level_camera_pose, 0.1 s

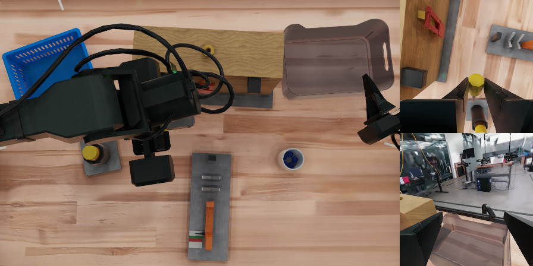R 304 687 175, -47 9 88, 88 13 46, 80. L -68 712 86, 22 98 2, 15 -1 -99, 19. Camera 858, 0 99 11, 100 0 0
R576672294453509588588513546080 L483678271522598502515499401019

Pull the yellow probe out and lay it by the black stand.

L479684266511599501515499401000
